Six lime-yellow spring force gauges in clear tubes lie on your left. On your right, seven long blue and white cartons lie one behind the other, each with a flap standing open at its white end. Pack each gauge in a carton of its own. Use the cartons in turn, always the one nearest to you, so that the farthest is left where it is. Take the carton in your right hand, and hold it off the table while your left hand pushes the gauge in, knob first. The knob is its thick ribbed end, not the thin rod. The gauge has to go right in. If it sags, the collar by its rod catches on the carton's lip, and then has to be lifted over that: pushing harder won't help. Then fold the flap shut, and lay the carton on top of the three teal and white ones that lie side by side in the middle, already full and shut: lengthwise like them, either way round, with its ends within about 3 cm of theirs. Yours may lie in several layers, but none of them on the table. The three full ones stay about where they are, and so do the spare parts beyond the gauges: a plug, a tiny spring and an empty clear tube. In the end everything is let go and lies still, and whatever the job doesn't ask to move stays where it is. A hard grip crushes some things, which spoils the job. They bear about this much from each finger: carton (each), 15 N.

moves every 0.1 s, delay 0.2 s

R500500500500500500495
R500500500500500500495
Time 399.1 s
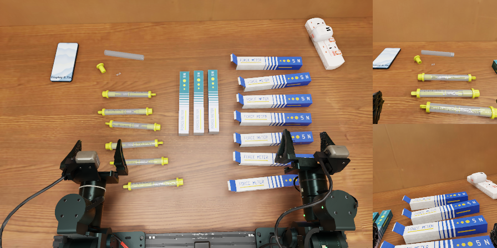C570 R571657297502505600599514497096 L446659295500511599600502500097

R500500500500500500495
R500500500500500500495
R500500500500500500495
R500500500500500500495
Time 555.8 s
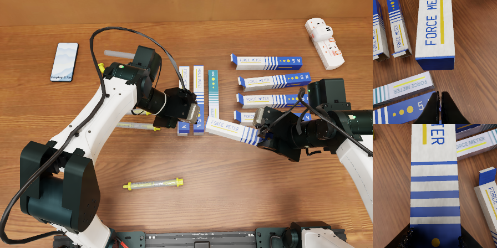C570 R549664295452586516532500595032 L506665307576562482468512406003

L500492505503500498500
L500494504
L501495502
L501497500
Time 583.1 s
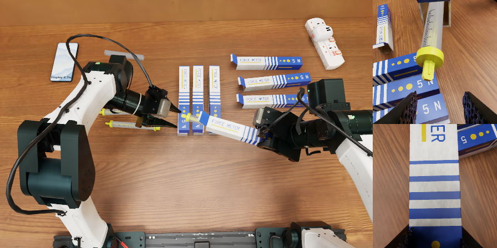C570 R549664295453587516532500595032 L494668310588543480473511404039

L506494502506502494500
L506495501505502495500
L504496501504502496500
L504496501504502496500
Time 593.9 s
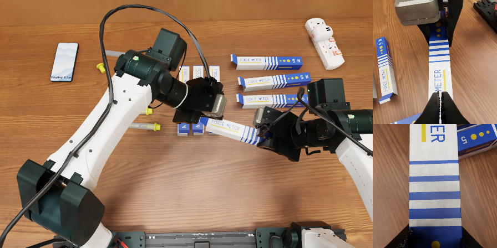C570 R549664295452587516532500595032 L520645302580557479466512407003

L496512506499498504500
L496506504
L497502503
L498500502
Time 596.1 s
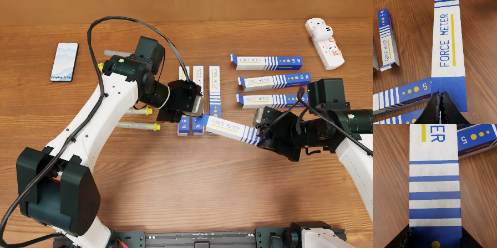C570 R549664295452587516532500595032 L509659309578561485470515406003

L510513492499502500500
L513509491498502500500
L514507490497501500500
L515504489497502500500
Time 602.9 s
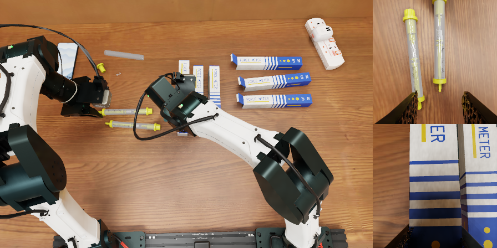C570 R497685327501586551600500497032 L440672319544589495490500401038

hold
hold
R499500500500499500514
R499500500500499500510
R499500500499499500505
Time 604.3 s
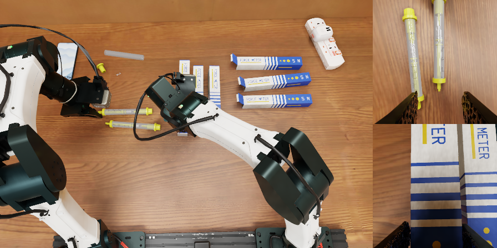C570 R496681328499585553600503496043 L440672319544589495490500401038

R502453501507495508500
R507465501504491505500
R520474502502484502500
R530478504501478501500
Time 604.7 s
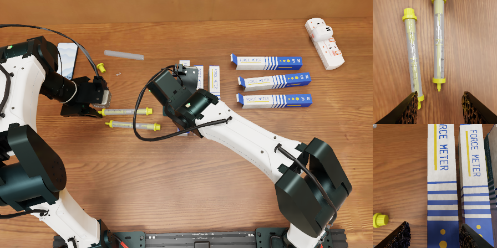C570 R496672327491582557600509502043 L440672319544589495490500401038

R541480506501475500500
R541481505501473500500
R529483501501476501500
R527484501502475501517
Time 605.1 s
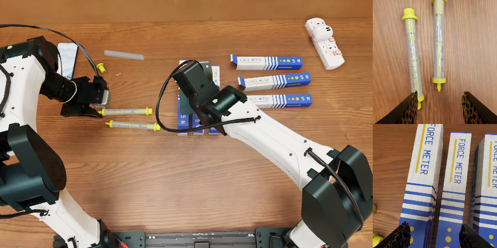C570 R509670329484583553598508518043 L440672319544589495490500401038

R530485501502474501517
R526484501503478501509
R528483501503477501500
R531485498503474501500
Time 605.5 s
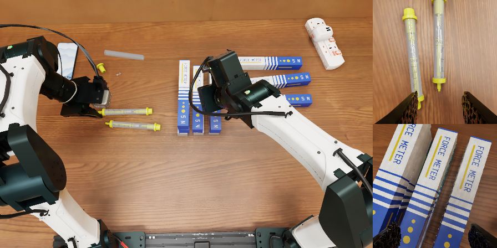C570 R521670332476585548593506536059 L440672319544589495490500401038

R527485498503477502500
R529484499504476502500
R530483499504474502500
R524481501506477503500
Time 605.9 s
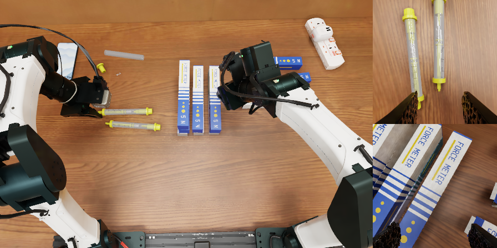C570 R533671331468587537583507555059 L440672319544589495490500401038

R526477508508476503500
R528477510508474503500
R524480511508478503500
R526486511508477502500
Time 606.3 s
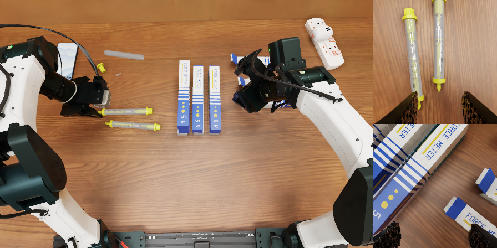C570 R543669331462588530572507569059 L440672319544589495490500401038

R529487509507474502500
R525486511507478503500
R530486513509477503500
R532485511509475502500
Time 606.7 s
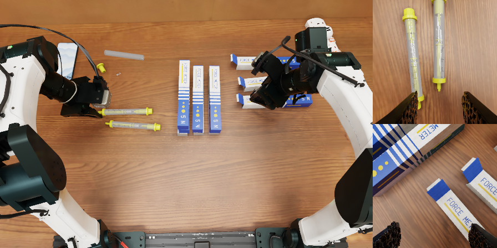C570 R555670332458588522558508581059 L440672319544589495490500401038

R528486512509479502500
R531489513510478502500 L501501500
R533491511509476502500 L500502500
R530492511510480502500 L500502500
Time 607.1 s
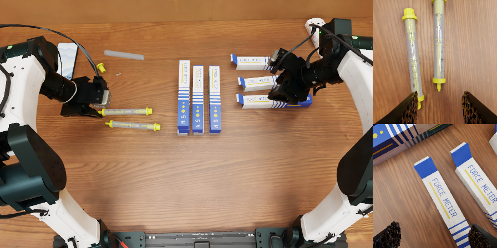C570 R566669334454588511538509592059 L440672319544589495490500401038

R532501512511479502500 L501508500
R532506509509476502500 L501515500
R526505509508480502500 L501516499
R522512509508483501500 L502523495
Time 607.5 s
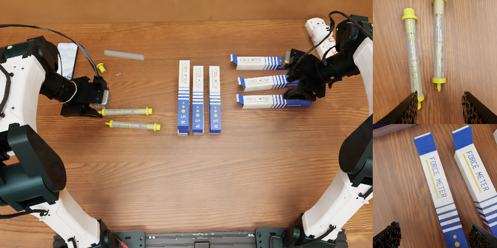C570 R575671336452588504521507597059 L440673319544590496490501401038

R516513507508485501500 L502527496
R515515506507487500500 L502529495
R513510504505491500500 L502522494
R511508504505495500500 L502519494
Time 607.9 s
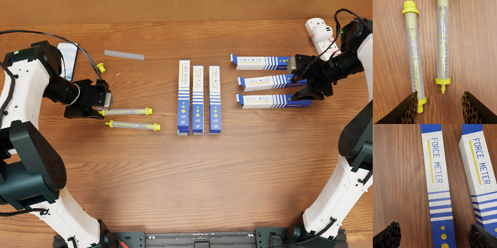C570 R579677337451587499505504600059 L440679320544590497490501401038

R508506506505498501500 L502518495
R507507505504499501500 L502519495
R506509501 L502518494
R505511499 L502516495
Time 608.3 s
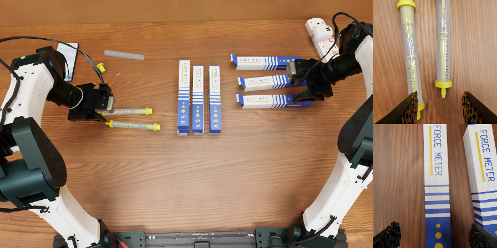C570 R581680339452588500499500600059 L440684320544590496490501401038

R505510498 L502513495
R505509498 L502513495
R505510498 L502514495
R505509498 L502513494
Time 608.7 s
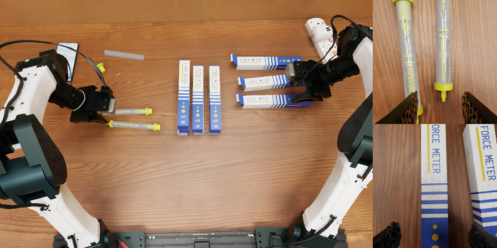C570 R581683339452588500499499600059 L440687320544590496490501401038

R505506497 L502511494
R505504498 L502508494
R505502499 L502507495
R505502499 L502507495
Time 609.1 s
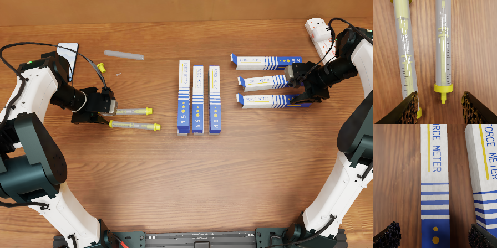C570 R581684339452588500499499600059 L440688320544590496490500401038

R505502499 L502507495
R504502499 L502505496
R502501499 L501503498
R499500500
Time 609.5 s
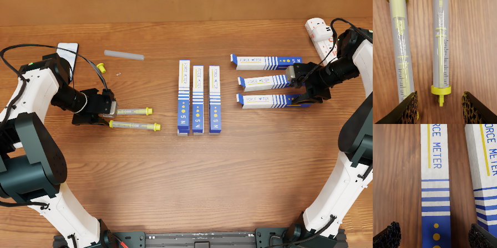C570 R582685338452588500500500600059 L440689318544589495490499401038

R498499501
R498499501
hold
hold
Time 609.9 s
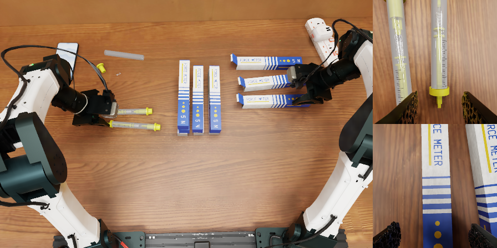C570 R582685338451587500500500600059 L440690318545589495490499401038

hold
hold
R500503500 L501503499
R500506500 L501506499501500501500
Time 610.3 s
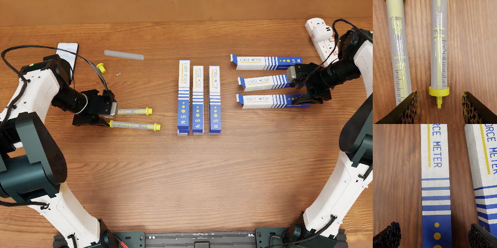C570 R582685339451587501500499600059 L440690318545589495490499401038

R500507499 L501505499
R500507499 L501505499
R500507499 L501505500
R500506499 L501505500
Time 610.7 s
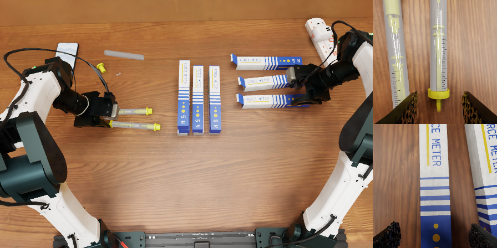C570 R582687339451587501500499600059 L441692318544590496490500401038

R500507499 L501506500
R501508500 L501507500
R501507499 L501507500
R501507499 L501507500
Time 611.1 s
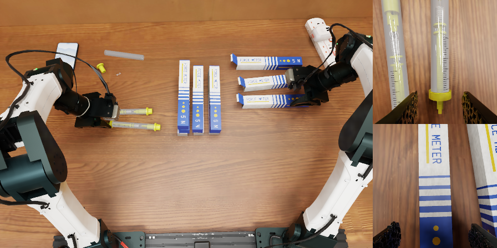C570 R582689339451587501500499600059 L440694318544590496490500401038

R501508499 L501507500
R501507500 L502506499
R501507499 L502506499
R501507499 L501507500
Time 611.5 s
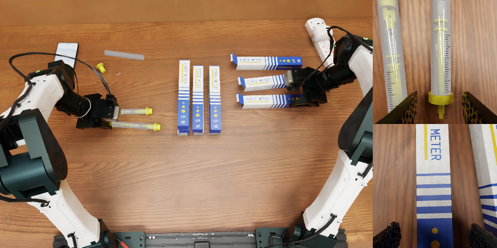C570 R582692339451587501500499600059 L440697318544590496490500401038

R501506499 L501507500
R501507499 L502507500
R501508499 L501508500
R501507499 L501506500
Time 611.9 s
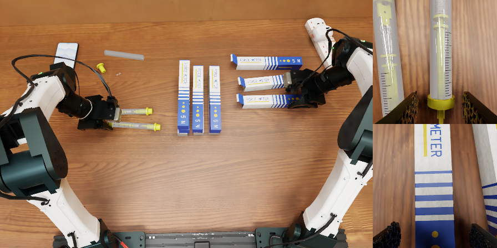C570 R582694339451587501500499600059 L440699318544590496490500401038

R501507498 L502504499
R501508499 L502501499
R501507499
R501507499499499500495
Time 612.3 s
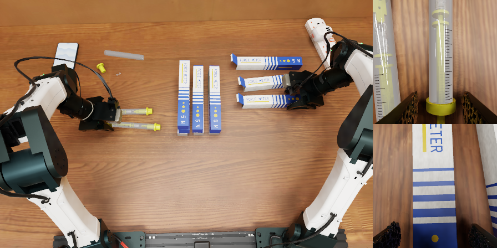C570 R582696339451587501500499600059 L441701318544590496490500401038

R501507499499499500495
R501506500500499500495
R501503501501500500495 L500500500500500500491
R501500500501500499495 L500500500500500500491
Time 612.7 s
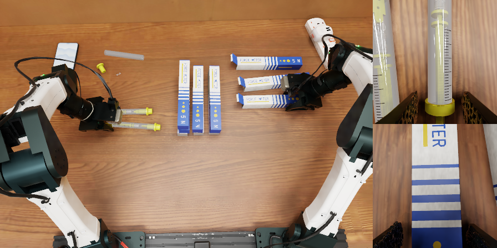C570 R582699338451587499499500600054 L441701318544590495490500401038

R501500499500500500495 L500500500500500500495
R501498500500500500495
R501498500500500499495
R501498501500500499495
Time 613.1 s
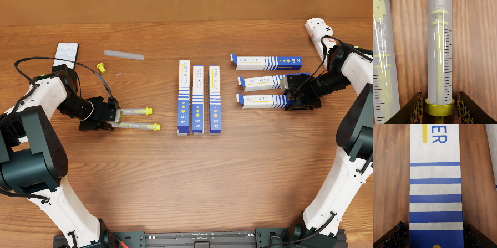C570 R582700338451587500499500600047 L441701318544590495490500401029

R501498500500500499495
R501498501500500499495
R501498501500500500495
R501498501500500500495
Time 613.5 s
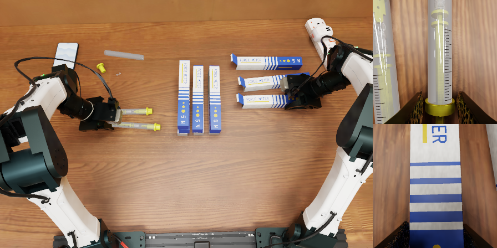C570 R582700338451587500499500600041 L441701318544590495490500401029

R502498501
R502498502
R502498502
R501498503
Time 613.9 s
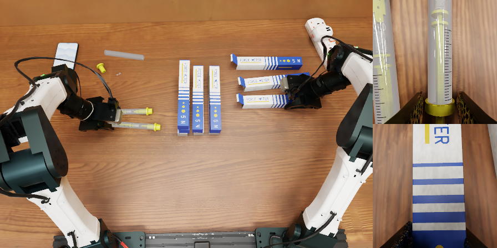C570 R582699338450587499499500600037 L441701318544590495490500401029

R501499502501500499495 L500499501500500500471
R500500501501500499495 L500500500500500500471
R500500500500500500495 L500500501500500501480
L500500501500500500480
L500500500500500500480
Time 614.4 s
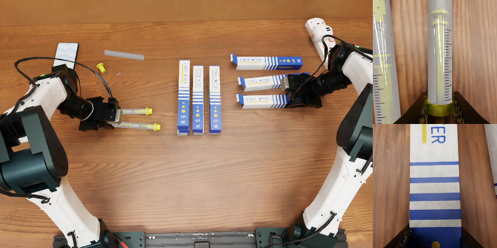C570 R582699339450587500499500600032 L441701318544590495490500401021

L499500501
L500500501
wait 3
R500494500500500499495 L500494501
R500488500500500499508 L499487501
R500472500 L500471502
R500457502 L500456503503500501490
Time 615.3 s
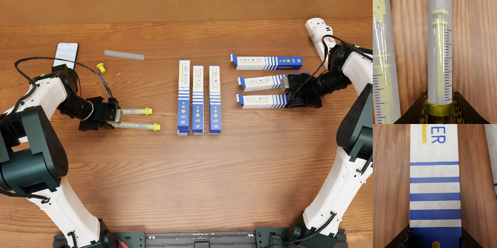C570 R582699338450587499499501600032 L441700318544589495490499401021

R498444500504502499500 L503443505508501503490
R495436498506504498500 L506433506513502504490
R488429491506505498500 L512429504515502504490
R482428485505507499500 L515430501515502503490
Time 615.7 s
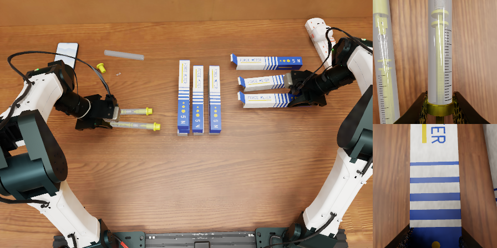C570 R582688336450586496499504600032 L442689316544590494489499401021

R477432478504508500500 L517433498513502503490
R470437471502508501500 L518434497513501502490
R465449467500508502500 L518434497513501502490
R465458466499508503500 L518433496513501502490
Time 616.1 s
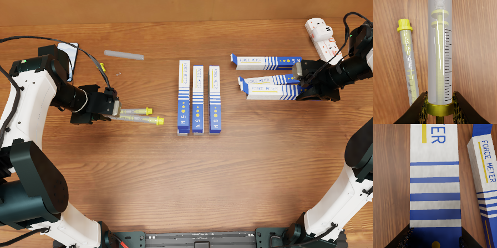C570 R578667330452588504506499600032 L447671315541591503486509401021

R467474467498508503500 L517437496513501502490
R469485468498508503500 L516442496513500502490
R474492475498507503500 L512454495510500502490
R473494474498507503500 L513463494510500502490
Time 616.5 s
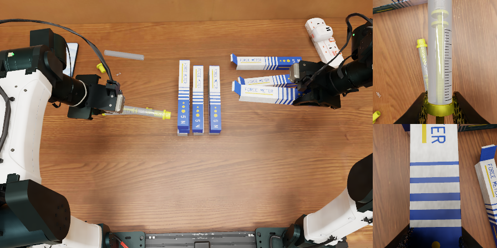C570 R570657320453588507512498599032 L453653314540591512483520403021

R471495471499507503500 L515469493511500501490
R468495466499508503500 L516476492512500501490
R467494465500508503500 L515482490512500501490
R469495467499508504500 L513493490507499502490
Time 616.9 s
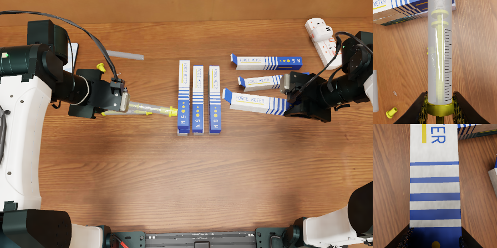C570 R563657312453588510518499598032 L458645313539590520482529406021

R472497470498508504500 L511499493503499502490
R477498475498507503500 L509501495502498502490
R480498478498507503500 L508503497500498502490
R483499481498506503500 L508502497500497502490
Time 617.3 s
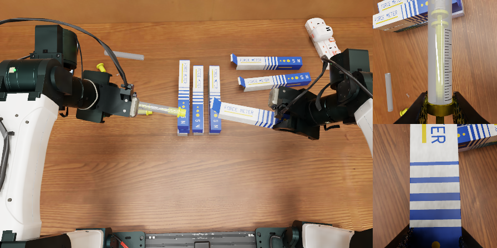C570 R556656303453587514524498597032 L462645312537589524480533408021

R485500483498505502500 L508501498500497502490
R487500485498504502500 L507502498499497502490
R489500487498504502500 L505502498499498502490
R491500488499504501500 L505503499
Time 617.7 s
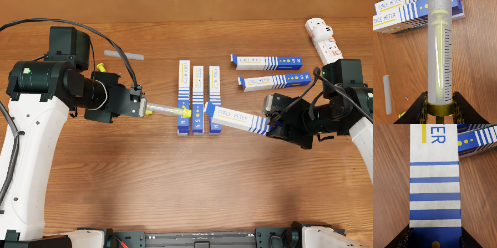C570 R552656299452587515528499596032 L466647312535590524481532407021

R491501488499503501500 L505504500498498502490
R491501488499503501500 L506506500497498502490
R493501491 L503505500498498501490
R495502492
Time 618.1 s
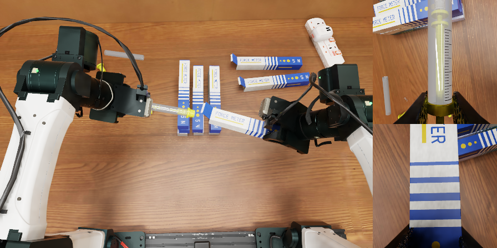C570 R550656297452586516531499595032 L468648313534591523481530407021

R496502493
R496502493
R496501494
R496501494
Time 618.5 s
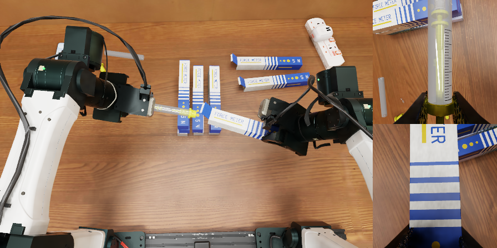C570 R550656297452586516532500595032 L468649313533592522482529406021

R497501495
R499501497 L500498499
L500498499
L500498499
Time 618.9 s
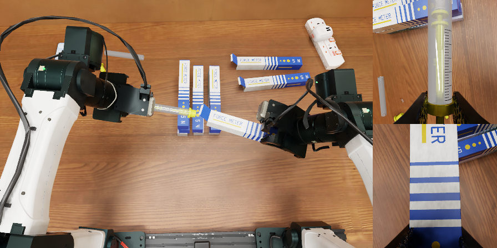C570 R549656295452586516532500595032 L468649313533592522482529406021

L500498499
L500498499
L500498499
hold
hold
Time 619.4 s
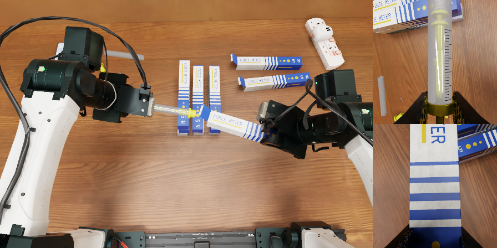C570 R549656295452586516532500595032 L468648313533592523482530406021

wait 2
L503500500
L506500499499500501490
L508501498
L508501498498499502490
L505501499
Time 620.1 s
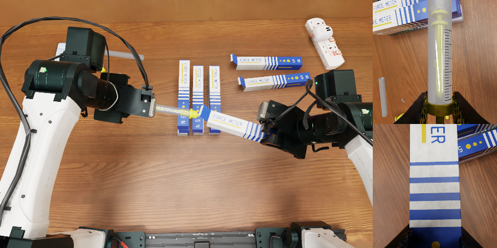C570 R549656295452586516532500595032 L470648312533592522481529406021

L505501499
L505501499
L507501498
L508501498498498501490
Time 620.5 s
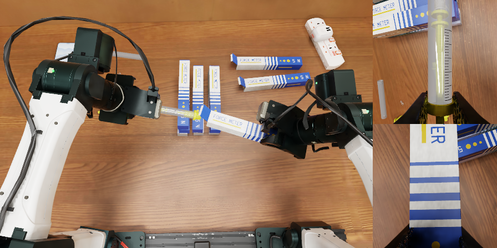C570 R549656295452586516532500595032 L472649311531592522481528406021

L506501498
L506501498
L506501498
L507501498498498501490
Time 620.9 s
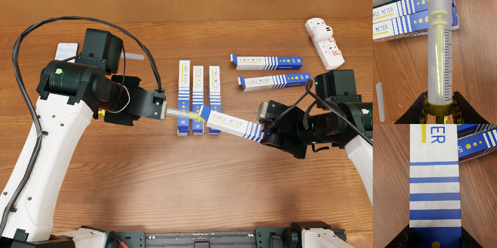C570 R549656295452586516532500595032 L475649310531593521482527406021

L506501498
L506500498
L505501498498497502490
L505502498498495503490
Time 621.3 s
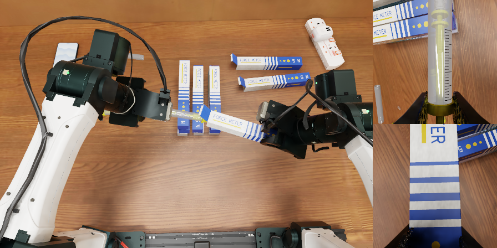C570 R549656295452586516532500595032 L477649310530593520482526405021

L504502499498494503490
L503502499498493503490
L504501499499494503490
L505501498499495502490
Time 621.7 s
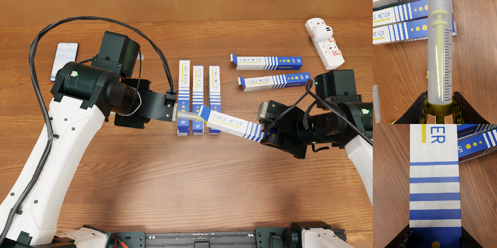C570 R549656295452586516532500595032 L479649309527594520485525404021

L504501499499496502490
L504501499499497501490
L505501498
R498499500 L506501498499499501490
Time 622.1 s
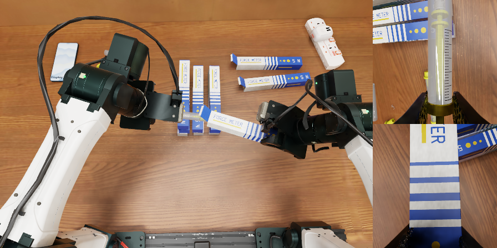C570 R549656295453587516533500595032 L481650308526594520488524404021

R498499500 L504500499
hold
hold
hold
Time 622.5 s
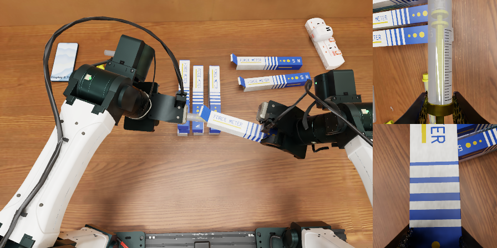C570 R549656295453587516532500595032 L483650307526595520488524404021

hold
L505504506501505498508
L511507511502511495500
L519511511500515492500
L526516507496516489500
L531517504495515487500
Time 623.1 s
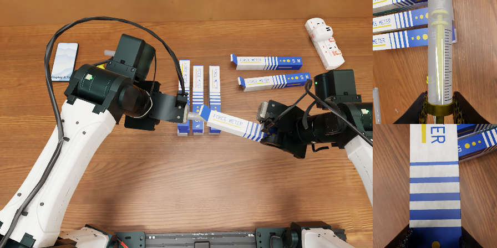C570 R549656296452586517533500594032 L485650309529593521482527405021

L535516502495515486500
L538514498495513487500
L540513495494511489500
L534511493495508491500
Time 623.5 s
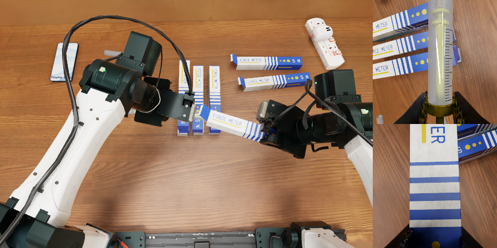C570 R549656296452586516533500595032 L493654311540590514473526407021

L527509493495506493500
L517506495496503495500
L511507496495502497500
L507507498496501496523
